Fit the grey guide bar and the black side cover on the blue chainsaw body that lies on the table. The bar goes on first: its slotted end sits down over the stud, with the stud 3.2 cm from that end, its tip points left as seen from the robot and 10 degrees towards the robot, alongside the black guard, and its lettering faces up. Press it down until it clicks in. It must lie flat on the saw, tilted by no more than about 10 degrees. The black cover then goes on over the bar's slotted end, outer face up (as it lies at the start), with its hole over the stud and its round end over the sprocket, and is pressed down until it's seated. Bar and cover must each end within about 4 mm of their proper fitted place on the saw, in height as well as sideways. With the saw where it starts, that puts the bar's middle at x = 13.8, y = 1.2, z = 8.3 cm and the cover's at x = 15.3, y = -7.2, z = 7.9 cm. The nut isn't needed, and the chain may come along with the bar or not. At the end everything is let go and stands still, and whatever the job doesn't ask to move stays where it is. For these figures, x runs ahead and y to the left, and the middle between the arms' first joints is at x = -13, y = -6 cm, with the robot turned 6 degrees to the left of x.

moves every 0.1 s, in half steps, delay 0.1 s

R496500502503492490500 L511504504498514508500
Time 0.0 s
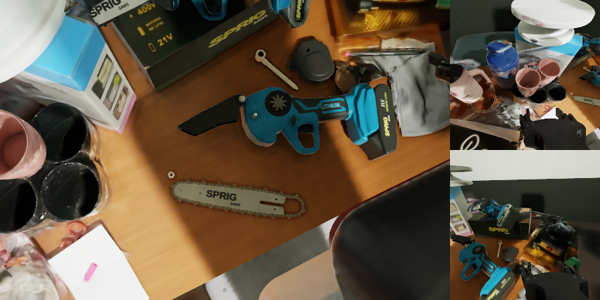C579 R584655318446558561575500566064e621598217 L420628236498583555600498507065e451599172

R494500503507486481500 L521508508495526516500
R485498505513472466500 L542514515493548528500e510492478
R483500509517462452500 L555520521489566538500e512488472
R479498513519452444500 L565524524487584546500
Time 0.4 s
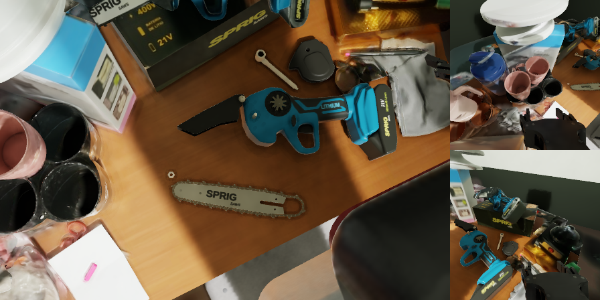C579 R582655319449564558563483575064e624598220 L426631239499585552597514479065e452599171

R477500512520446442500 L567528528486596552500
R479500513517440443500 L552528538487600550494
R480500514516440445500 L535526546489602547494e460484528
R482498519515436446500 L533524559490604545494e447478543
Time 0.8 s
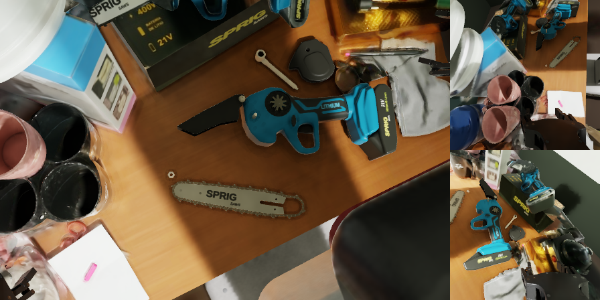C579 R578656321457576548518455588064e632599234 L439637245502590543550537421062e449598174

R482500519513434447500 L538526566490606545500
R479498513512432449500 L558524576492608542500
R473498503509430452500 L574524579491610539500
R473500495507428456500 L596522570493610535500
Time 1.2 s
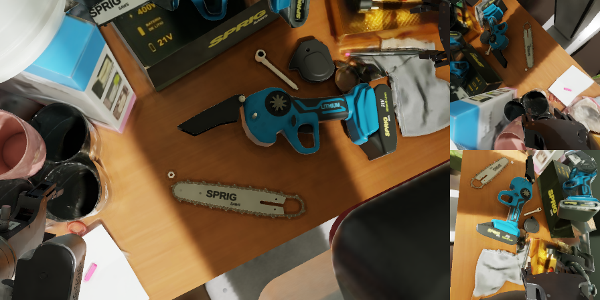C579 R574656323467587536460453578064e638597259 L449643257504594533468532411058e439595188

R476502493506428457500 L609522559495608532500
R476502493502426462500 L620524536494612529494
R475502495501426463500 L623524519494614526494
R476502497499426467500 L616528496494614522495
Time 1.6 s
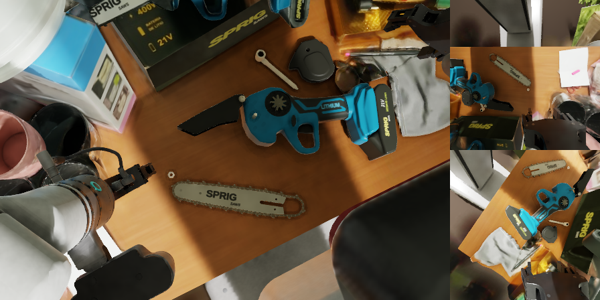C579 R569658320478595523415470543064e634591283 L472649266505597523408514464054e437593212

R475502495495424469500 L609532480495614520500
R476502497493424473500 L600536475495614516500
R474502496490424473500 L596536480495616513500
R477502496489432480500 L586538492497614510500
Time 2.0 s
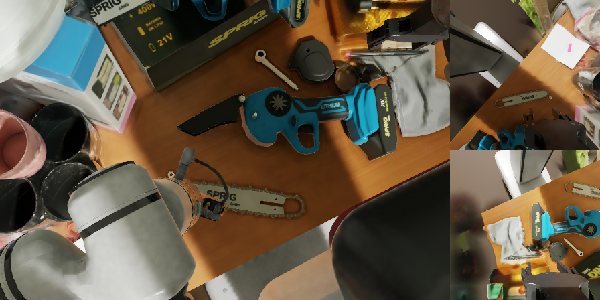C579 R565659319490599510401492490064e623584299 L493657261507599513411500546051e443592230

R475500495489438484500 L587540502497614505500
R482502494491454488500 L586542504498612503500
R486500496492470493500 L588542501497612501500
R495502497495486497500 L572544500498590499500
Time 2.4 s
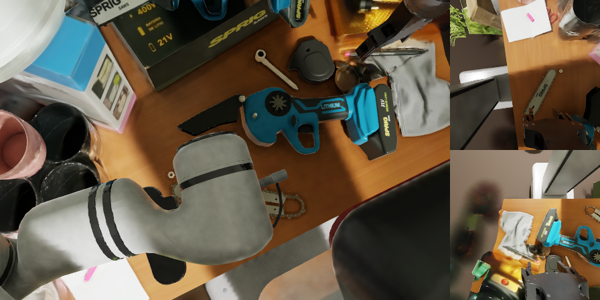C579 R561659318499600501412500453064e613580307 L510666261509600503476499597051e452590244

L556546500498566499500
L538556499498532499500
L530566501498508499500
L516556500
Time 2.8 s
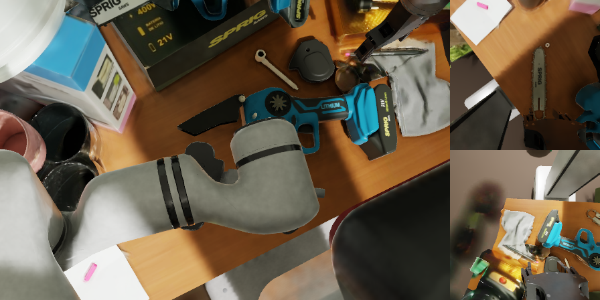C579 R561659318500600500414500450064e612580308 L520677261510600498516500599051e461591249

L513540498
L507522500
L503508499e500494504
Le499490506
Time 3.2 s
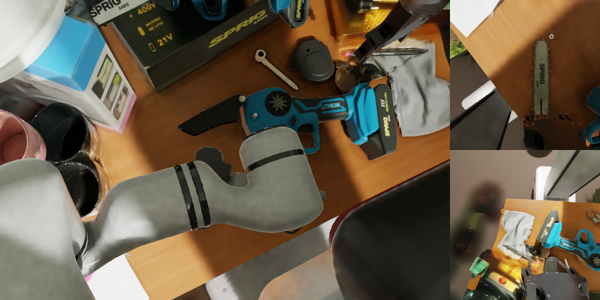C579 R561659318500600500414500449064e612580308 L522684261510599498516501599051e464594248

hold
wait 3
L503502499
L504504500
L504504500
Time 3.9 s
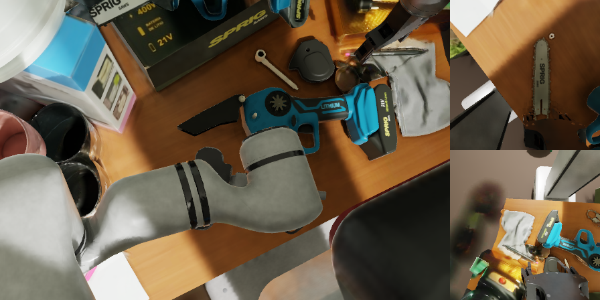C579 R561659318500600499414500449064e612580308 L522684261510599498516501599051e464594249

L503504502
L503506502502498501500
L503506502
L503504502e501488510
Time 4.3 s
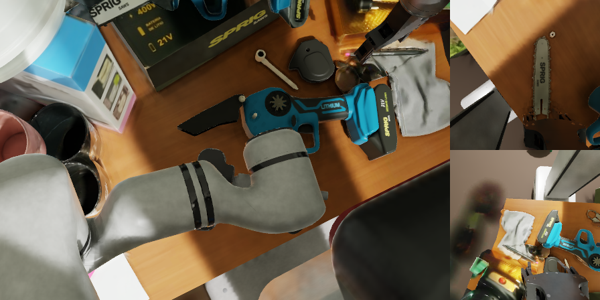C579 R561659318500600499414500449064e612580308 L523685261510600498515500599051e465594249

L503504502e500486512
L501504503
L501506503
L502506501
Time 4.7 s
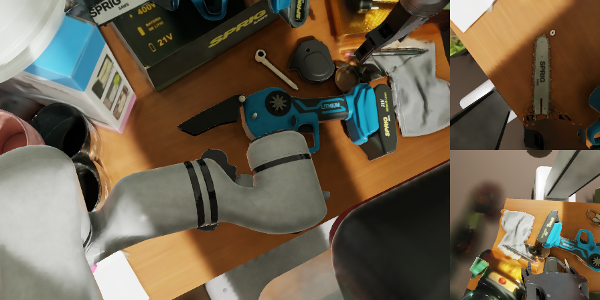C579 R561659318500600499414500449064e612580308 L523686261510600498515500599051e465593250

L504506500
L504506500
L502504501
L502506501
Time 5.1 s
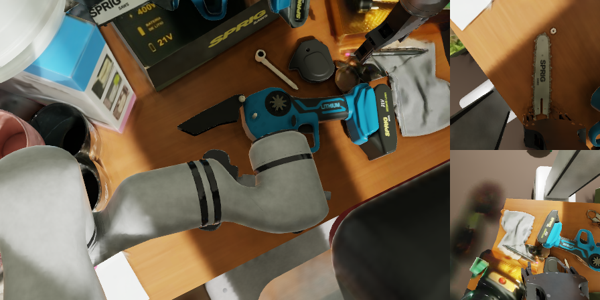C579 R561659318500600499414500449064e612580308 L524686261510600498515500599051e466593250

L499508502
L500506500
L500506500
L502506501
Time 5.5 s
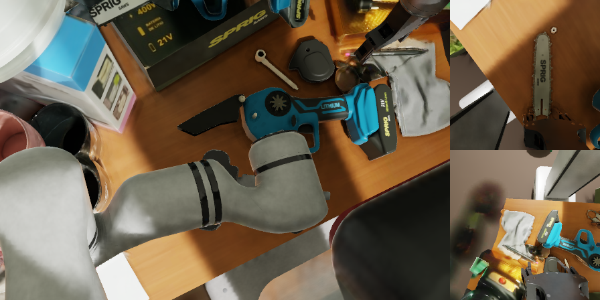C579 R561659318500600499414500449064e612580308 L524687262510600498515500599051e466593250

L500506500
L500506500e498494503
L499508502
L498506503
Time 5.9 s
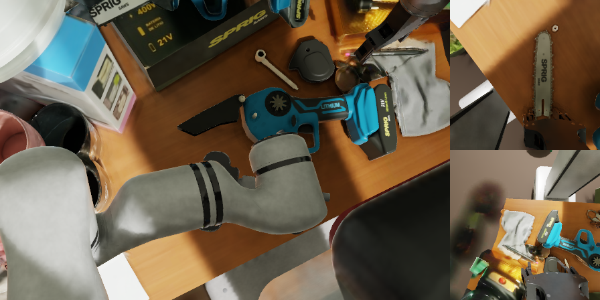C579 R561659318500600499414500449064e612580308 L524689261510599498515500599051e466593250

L499506502
L500500500
hold
L500498500
hold
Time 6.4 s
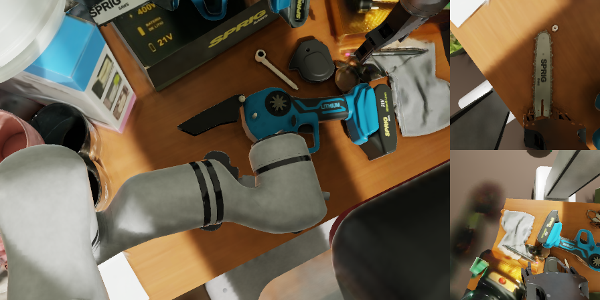C579 R561659318500600499414500449064e612580308 L524689262510600498515500599051e467593251

L500500500500500500490
L500502500500500500490
L500502500500500500460
L500502500500500500460
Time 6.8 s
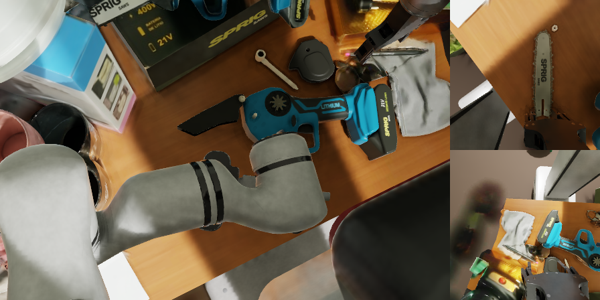C579 R561659318500600499414500449064e612580308 L524689262510600498515500599042e467593251

L500502500500500500460
L500502500500500500460
L500500500500500500460
L497484501
L496466500
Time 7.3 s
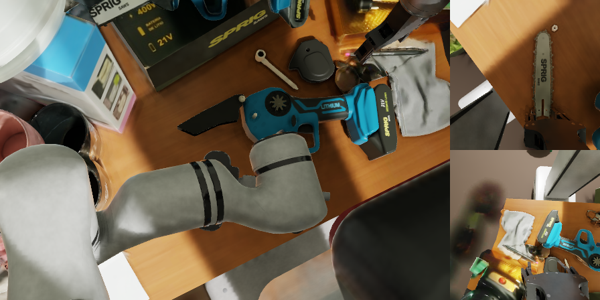C579 R561659318500600499414500449064e612580308 L524688261510599498515500599042e466593251

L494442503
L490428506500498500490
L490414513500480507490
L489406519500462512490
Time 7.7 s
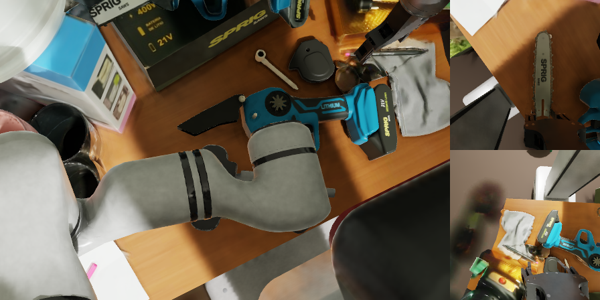C579 R560659318500600499414500449064e612580308 L523676262510600498510501599042e464588253

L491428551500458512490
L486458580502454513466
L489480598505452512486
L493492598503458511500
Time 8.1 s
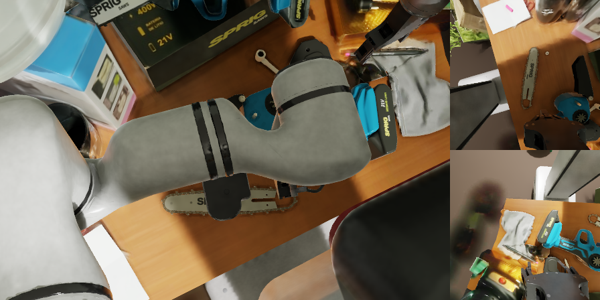C579 R560659318500600499414500449064e612580308 L521664274501600501477500597000e469581259

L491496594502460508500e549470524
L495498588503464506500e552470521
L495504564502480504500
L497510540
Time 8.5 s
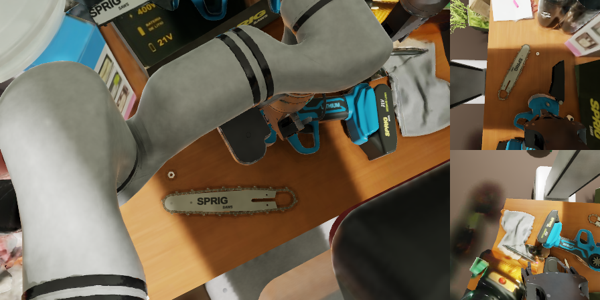C579 R560659318500600499414500449064e612580308 L518664293495600502452496588000e478576263

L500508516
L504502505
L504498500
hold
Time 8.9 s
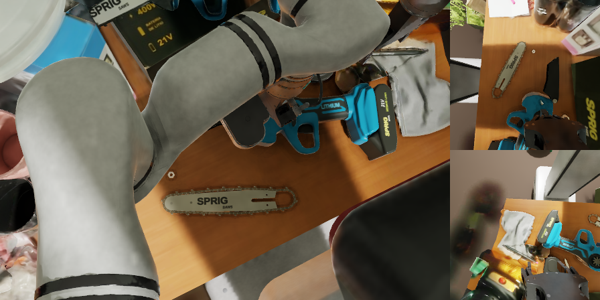C579 R561659318500600499414500449064e612580308 L517665296495600502451496587000e480576263

hold
L501500487501506498514
L499502474499512497508
L493508452499520495514
L491510437498526492508
L489512424498528492518
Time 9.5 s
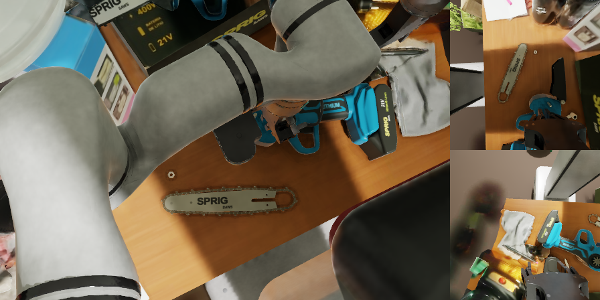C579 R560659318500600499414500449064e612580308 L518666289498600502462498592013e474578261

L489512424499530490514
L491512421499532490521
L490512422502530489514
L495522434502526489518
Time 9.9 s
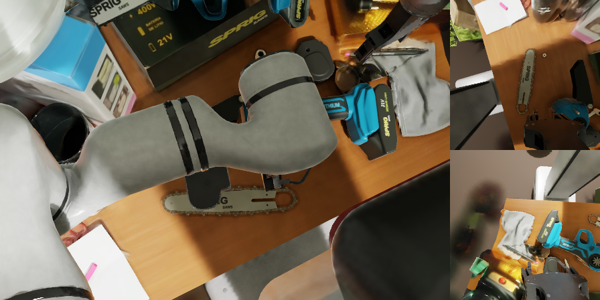C579 R560659318500600499414500449064e612580308 L517668273506600501484500599036e463582256

L496530447501524491511
L504548470500512496507
L510566487
L514558496
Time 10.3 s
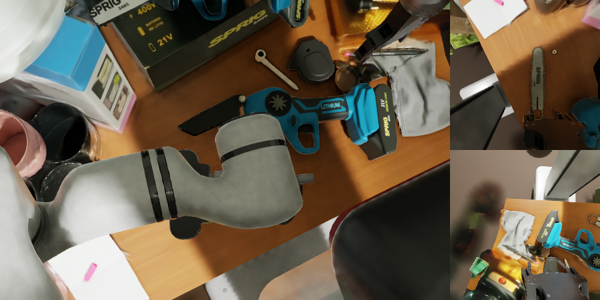C579 R560659318500600499414500449064e612580308 L517676264510599500497500600050e458586251

L514542496
L507520500
L503506499
hold
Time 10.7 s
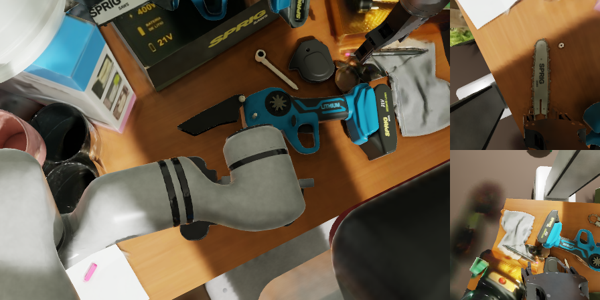C579 R560659318500600499414500449064e612580308 L518683263510599500497500600050e460591249

hold
L502502501
L503504502
L504506500
L503506499
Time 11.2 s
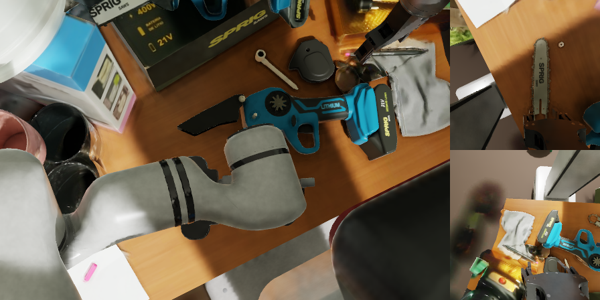C579 R560659318500600499414500449064e612580308 L519684264511599500497500600050e461591249

L503506499
L503506499
L503504499
L502504501
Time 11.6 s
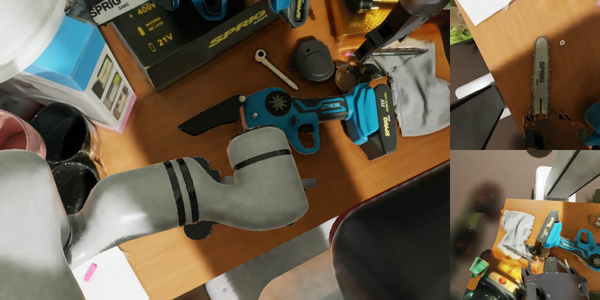C579 R560659318500600499414500449064e612580308 L520685264511599500497500600050e461592249

L502506501
L501506498
L501506498
L502506501
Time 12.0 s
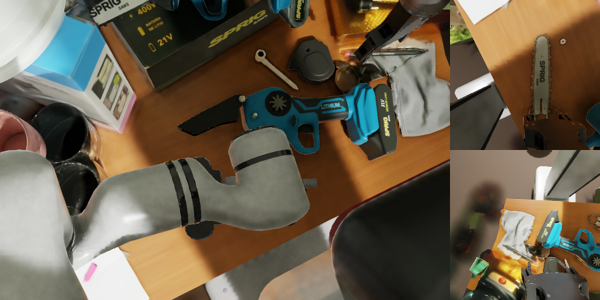C579 R560659318500600499414500449064e612580308 L520686264511599500497500600050e462592249

L502506501
L501504498
L501504498
L500506500
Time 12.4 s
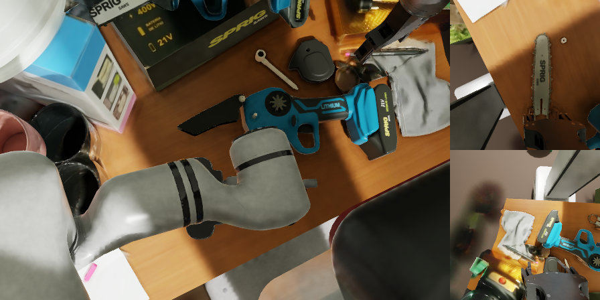C579 R560659318500600499414500449064e612580308 L520687264511599500497500600050e462592249

L500508500
L498506499
L501504498
L500504500
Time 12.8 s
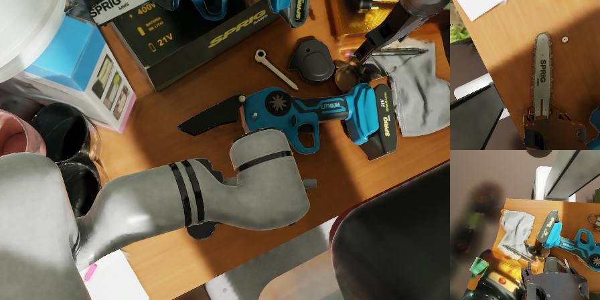C579 R560659318500600499414500449064e612580308 L520688264511599500497500600050e463593249

L500506500
L498506499
L498506499
L500506500
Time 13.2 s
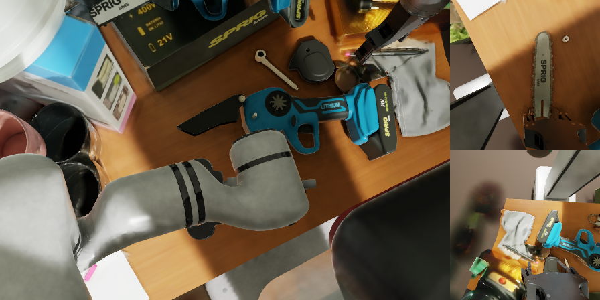C579 R560659318500600499414500449064e612580308 L520689264511599500497500600050e463593249

L500500500
hold
L500498500
L498496499
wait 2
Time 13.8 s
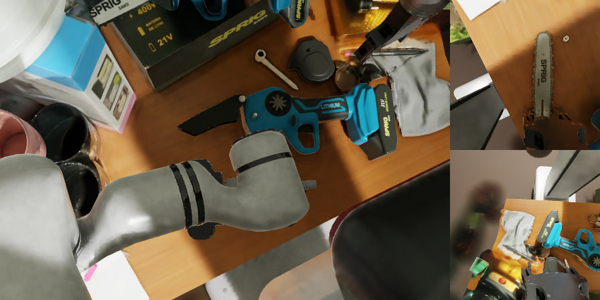C579 R560659318500600499414500449064e612580308 L520688263511599500497500600050e463593249

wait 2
L500500500
L500502500
L500502500500500500460
L500502500500500500460
L502502501500500500460
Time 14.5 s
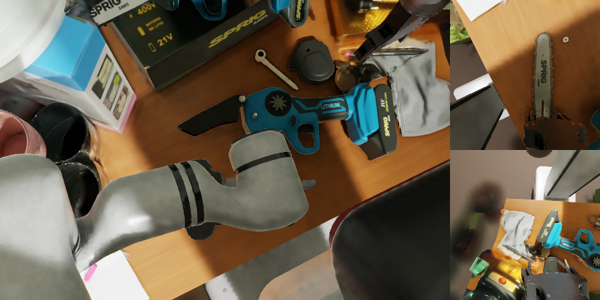C579 R560659318500600499414500449064e612580308 L520688264511599500497500600042e463593249

L502502501500500500460
L500502500500500500460
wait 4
L500494500
L498488499
L498482499
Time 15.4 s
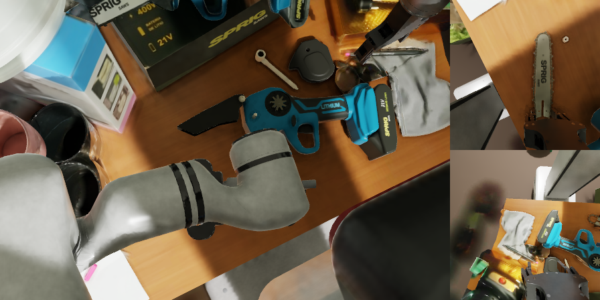C579 R560659318500600499414500449064e612580308 L520688263511599500497500600042e463593249

L497480501
L497482501
L496482502
L497488501
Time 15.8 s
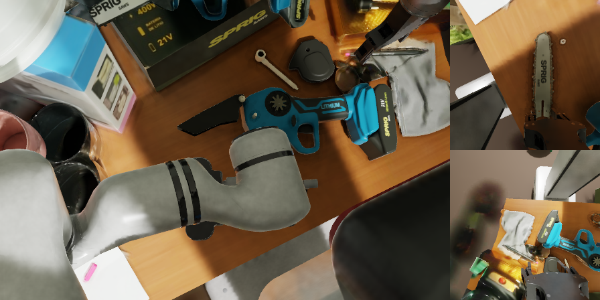C579 R560659318500600499414500449064e612580308 L520685263511599500497500600042e462592249

L497496501
hold
hold
L497486501
L496474500
